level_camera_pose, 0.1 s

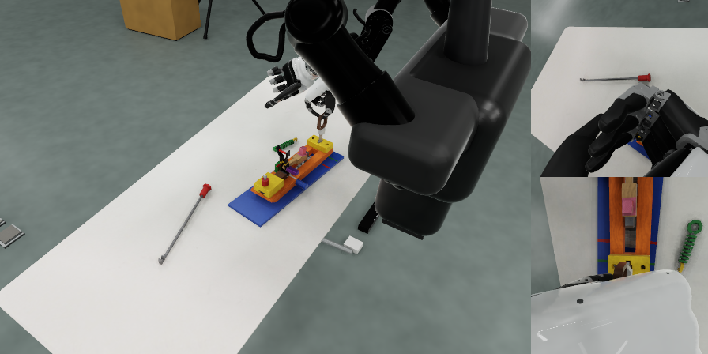R 169 697 1092, 3 97 -23, -76 17 62, 7, tips -36 131 217, -31 155 203, -40 120 158, -60 125 150, -80 130 142. L 4 541 910, -67 72 -20, 14 39 91, 34, tips 36 120 223, 31 170 207, 41 123 159, 61 128 151, 82 134 144. Camera 841, 0 65 76, 100 0 0
R542674523503597477424517562007t500500500i500500500m500500500r500500500l500500500 L501635477433572480514539591034t500500500i500500500m500500500r500500500l500500500

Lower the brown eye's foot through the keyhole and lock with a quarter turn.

R542676523503597477424517562000 L501635477433571480514539591040
